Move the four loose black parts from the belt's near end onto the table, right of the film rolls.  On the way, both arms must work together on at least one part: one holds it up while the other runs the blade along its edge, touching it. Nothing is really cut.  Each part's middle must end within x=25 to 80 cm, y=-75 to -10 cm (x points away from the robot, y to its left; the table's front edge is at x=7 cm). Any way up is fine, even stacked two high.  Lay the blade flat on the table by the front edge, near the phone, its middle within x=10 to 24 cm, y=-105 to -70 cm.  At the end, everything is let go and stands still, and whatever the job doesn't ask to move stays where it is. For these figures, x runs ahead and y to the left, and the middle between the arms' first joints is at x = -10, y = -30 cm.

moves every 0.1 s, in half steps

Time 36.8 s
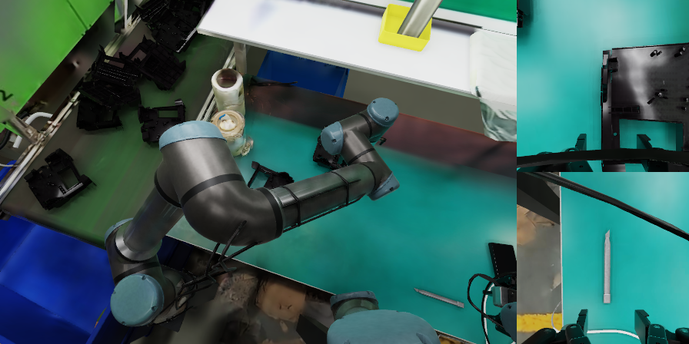C567 R650695236507600497531500595054 L574713349499600500541501591064

L434348516499482498530
L386380524502464499519
L349408531502448499500
L319432536500436500500
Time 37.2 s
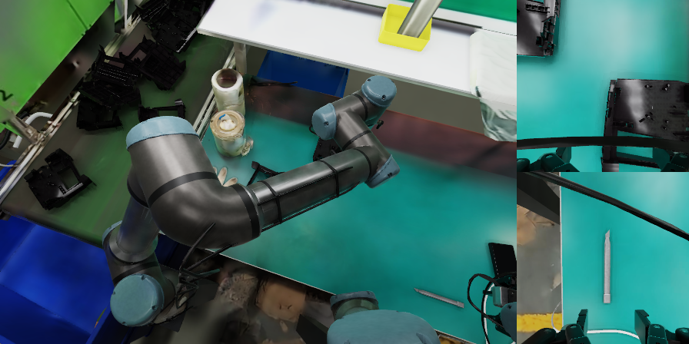C567 R650695236507600497531500595054 L565699351500600500533500595088

L299444540500430500500
L291452542501426498500
L287456542501424498500
L285458542501424498500
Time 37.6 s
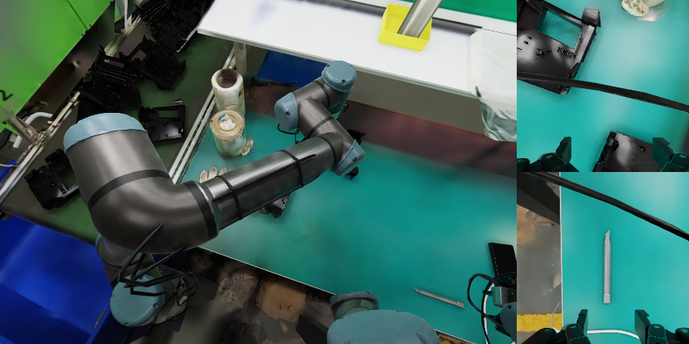C567 R650695236507600497531500595054 L538692357499600500500500600088

L283458543500424500500
L283458543500424500500
L283458543500424500500
L281460543500422500500
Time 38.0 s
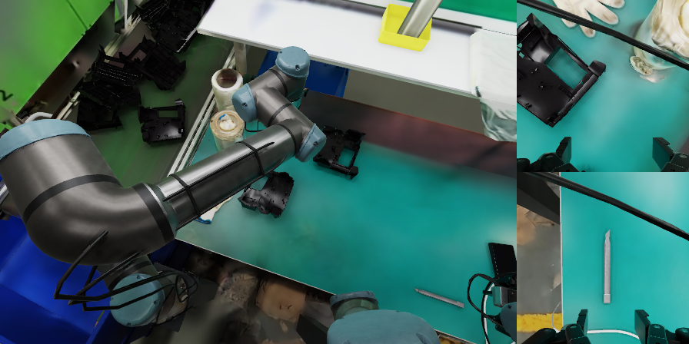C567 R650695236507600497531500595054 L515688362499600500472500596088

L282462545502422499500
L283466549502422499500
L284468553502422499500
L286474559500424500500
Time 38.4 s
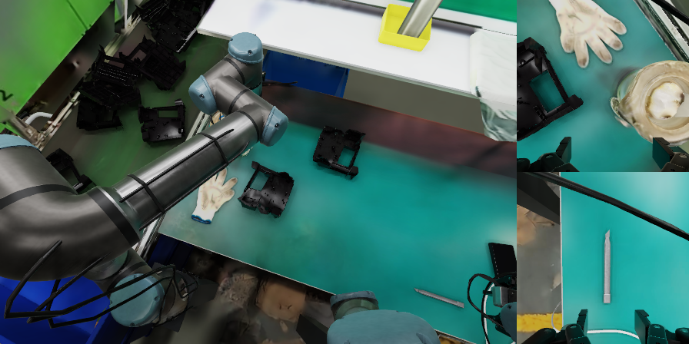C567 R650695236507600497531500595054 L486683368500600500439500580088

L286478565500424500500
L288484573500424500500
L290490580500424500500
L298498593502422499500
